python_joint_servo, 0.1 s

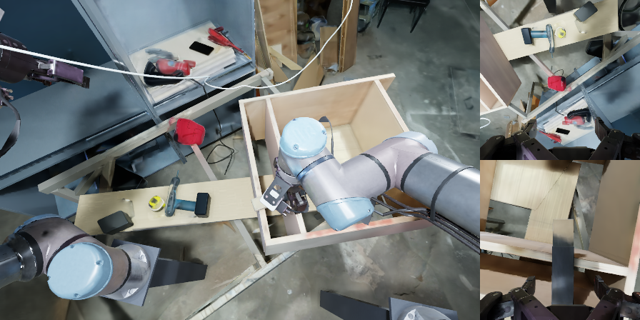R joints 128 -84 117 -122 -90 -81, 294 -24 308, -1 0 -100, -87 -50 1, 88. L joints 73 -126 113 -102 -81 -16, 371 492 606, 46 3 -89, -3 100 2, 88. Camera 74 18 966, 41 15 -90, 19 -98 -8
right.servo_j([2.228, -1.460, 2.035, -2.137, -1.576, -1.420])
right.gripper.move(0.088)
left.servo_j([1.276, -2.198, 1.967, -1.778, -1.408, -0.277])
left.gripper.move(0.088)

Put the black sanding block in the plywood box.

right.servo_j([2.228, -1.459, 2.035, -2.141, -1.576, -1.418])
right.gripper.move(0.085)
